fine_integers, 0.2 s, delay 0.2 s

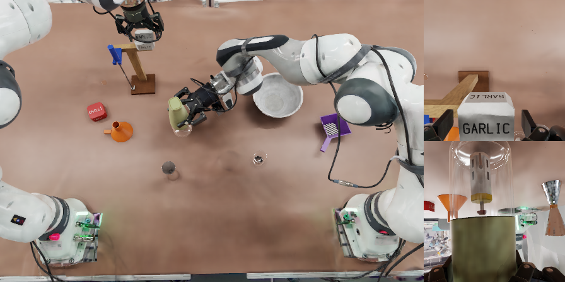R 332 143 136, -49 84 -22, -86 -51 0, 68. L 583 238 248, -3 0 -100, 5 -100 0, 85. Camera -82 9 1055, 33 0 -94, -1 -100 -1
33192,14318,13622,-17908,10215,14276,6834,58251,23776,24821,31375,863,-454,8492

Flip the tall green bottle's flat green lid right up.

33200,14316,13621,-17907,10221,14279,2801,58203,23792,31444,31421,674,-346,8457
